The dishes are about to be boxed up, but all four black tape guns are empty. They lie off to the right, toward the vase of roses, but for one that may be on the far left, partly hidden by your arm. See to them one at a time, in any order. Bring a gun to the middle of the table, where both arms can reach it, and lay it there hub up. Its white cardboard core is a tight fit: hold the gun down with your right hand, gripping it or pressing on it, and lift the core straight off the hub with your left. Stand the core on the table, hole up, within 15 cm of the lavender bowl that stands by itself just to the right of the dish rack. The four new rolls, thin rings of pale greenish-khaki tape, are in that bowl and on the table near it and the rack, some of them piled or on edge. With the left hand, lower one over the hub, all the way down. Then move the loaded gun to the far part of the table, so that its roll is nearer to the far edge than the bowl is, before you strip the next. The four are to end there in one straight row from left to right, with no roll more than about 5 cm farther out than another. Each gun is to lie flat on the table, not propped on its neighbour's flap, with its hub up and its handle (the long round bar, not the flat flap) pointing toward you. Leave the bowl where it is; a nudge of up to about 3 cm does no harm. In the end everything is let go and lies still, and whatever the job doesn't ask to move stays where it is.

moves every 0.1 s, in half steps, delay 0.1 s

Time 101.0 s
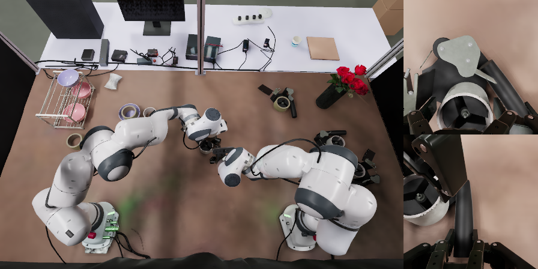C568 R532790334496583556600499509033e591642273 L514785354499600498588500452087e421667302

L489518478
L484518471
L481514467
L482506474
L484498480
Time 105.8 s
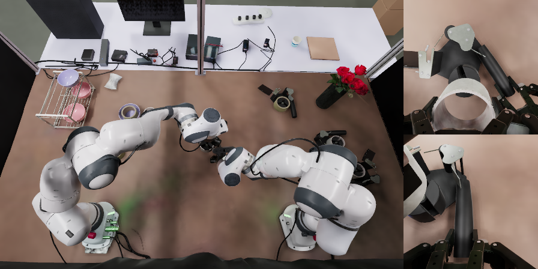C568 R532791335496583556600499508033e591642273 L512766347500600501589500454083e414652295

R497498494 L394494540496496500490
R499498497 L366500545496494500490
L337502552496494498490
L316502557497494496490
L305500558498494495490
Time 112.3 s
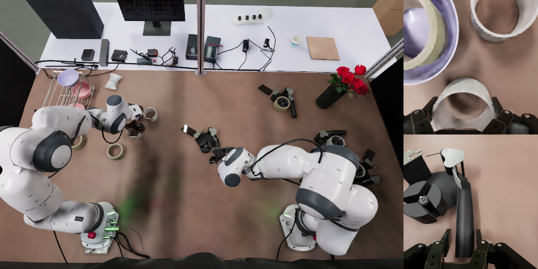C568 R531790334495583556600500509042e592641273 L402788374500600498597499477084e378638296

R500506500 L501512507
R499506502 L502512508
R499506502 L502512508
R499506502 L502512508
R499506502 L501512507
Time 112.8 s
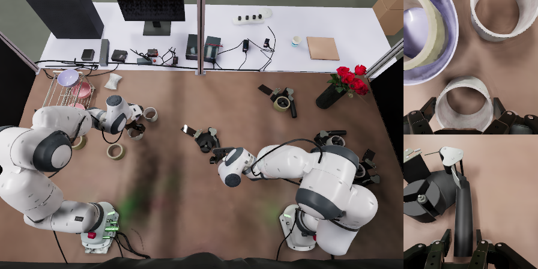C568 R532790334496583556600500508042e592641273 L402788374500600499597499477087e378638296

R496504503 L502508505
R496502503 L500502504
R495500504 L499498506
R494498503 L501488507
R494498503 L501478507
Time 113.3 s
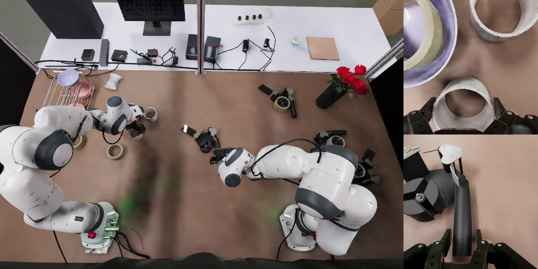C568 R532791334496583556600499508042e591641273 L402790374501600499597499477087e378639297

R496500503 L499444506
L496412503
L487388511497504501500
L477372522497506501500
L461388547497512501500
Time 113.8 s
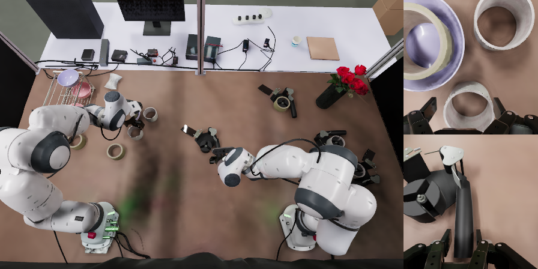C568 R531791334496583556600499509042e591642273 L400779379500600500597500475087e377637295

L448414567496518498500
L435440590496522498460
L429458605495526497460
L434470608495524497460
L444480606492522498460
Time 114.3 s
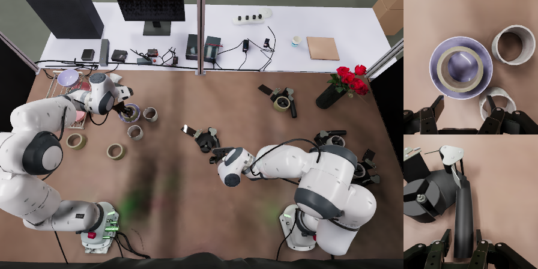C568 R531791334496583556600499509042e591642273 L388766394500600502593501462061e373636293

L463492585492516498475
L479496564493512496484
L496508537495508497500
L504516518495504497500
L507518504495502497500
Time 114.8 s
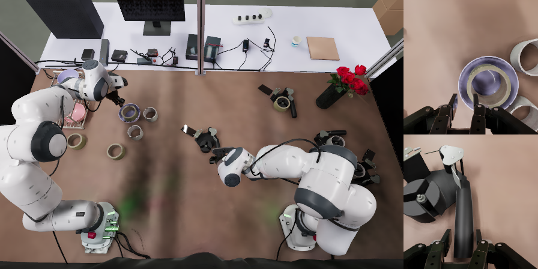C568 R531791334496583556600499509042e591642273 L380765408501600501588500453028e371641302

L510516499
L509508500
L508500502
L508496502
L508494502
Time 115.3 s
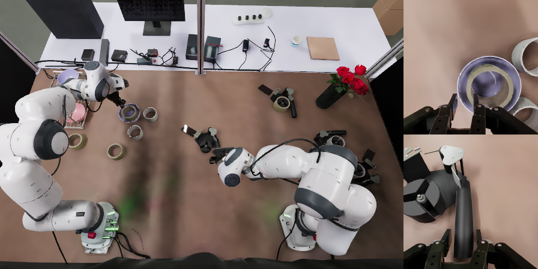C568 R531791334496583556600499509042e591642273 L380768408501600499588499452028e371643304

L508496502
L508496502
L509496500
L507498499
L506500497
L504500497
L504500497
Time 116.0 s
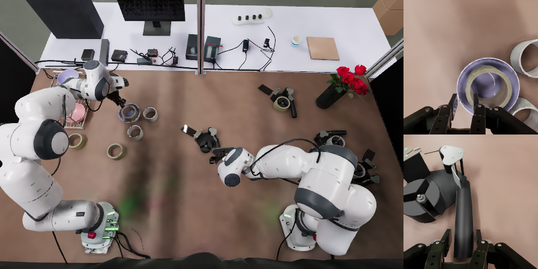C568 R531791334496583556600499509042e591642273 L381767408502600499588498453028e371643304

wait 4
L501502498
L503506499501500503500
L504518497
L503530499
L500546500
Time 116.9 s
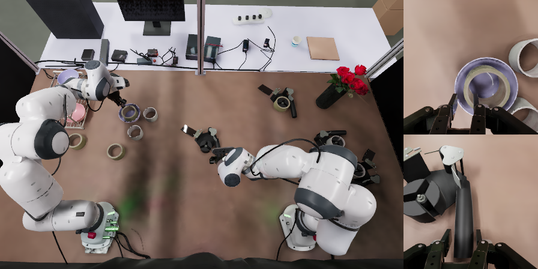C568 R531791334496583556600499509042e591642273 L382768408502600498588497452028e371644304

L498556504
L497554505
L494550506504498505500
L494532506504498505500
L493518508504498505500
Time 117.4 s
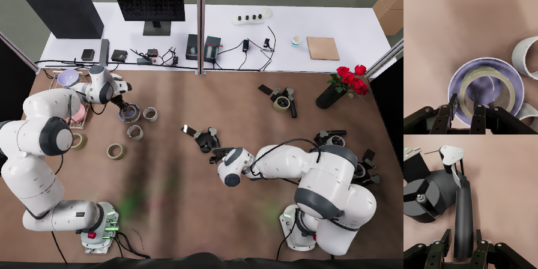C568 R531791334496583556600499509042e591642273 L383777407503600496588496452028e371647308

L493504510506498506500
L493498510506498506500
L493498510506498506500
L492498507506498506500
L491500504504498505472
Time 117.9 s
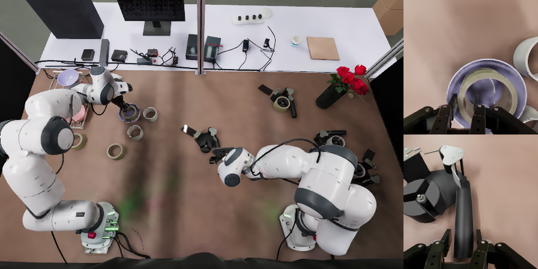C568 R531791334496583556600499509042e591642273 L383778407502600497588496452028e371648309

L493500501503498504472
L495502497503498504474
L498502495501498503490
L501502494500500500491
L501500494500500500491
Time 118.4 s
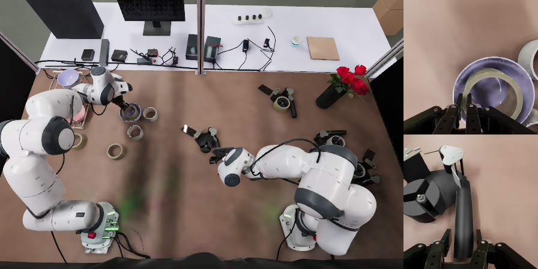C568 R531791334496583556600499509042e591642273 L382778408500600499588499453009e371648309

L500500496500500500491
L500500496
L500500496
L500500496
L500500496
L500492496
L500482496
L507448492
L513412489
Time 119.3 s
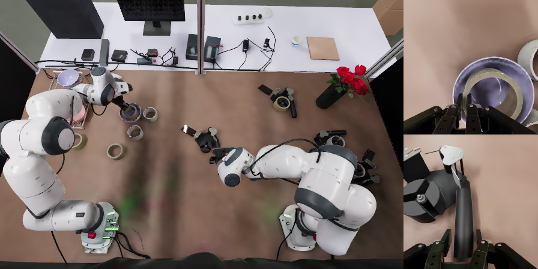C568 R531791334496583556600499509042e591642273 L382778408500600499588499453009e372647308

L534392480
L552382467499500497491
L588408448
L612438433500500496491
L641464417500500496491
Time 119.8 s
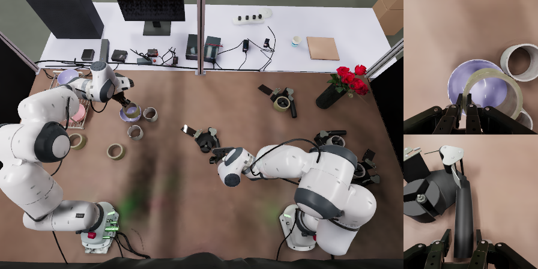C568 R531791334496583556600499509042e591642273 L392764405500600501588501453009e375641300

L659478413503500495491
L670480413506500494491
L672478414506500494491
L668476416505500496491
L665472419506500497491
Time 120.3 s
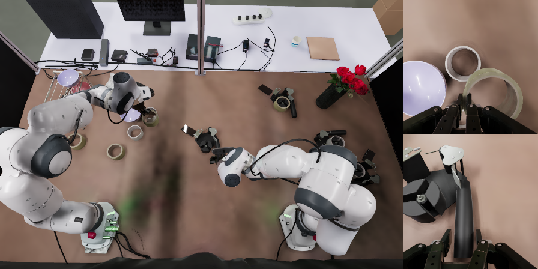C568 R531791334496583556600499509042e591642273 L422764389502600503588499453009e381637293

L663472422508500498491
L664472425509500496491
L665474426509500496491
L665474428506502497491
L665476431506502497491
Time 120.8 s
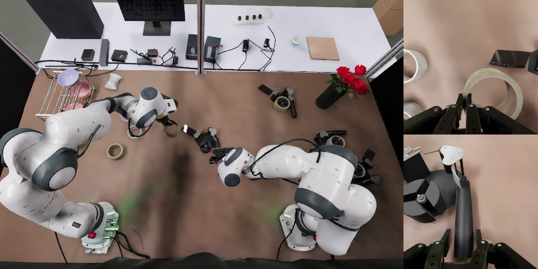C568 R531791334496583556600499509042e591642273 L458763370505600507588499453009e390636288

L670476435506500497491
L670478447506500497491
L669484453505500496491
L650494468504500497491
L631504478
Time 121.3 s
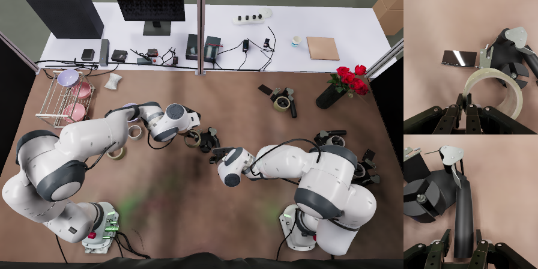C568 R531790334496583556600499509042e591642273 L488760354507599512588500452009e399637285

L598516492
L575522504500498500491
L549526515
L531528522
L525520525
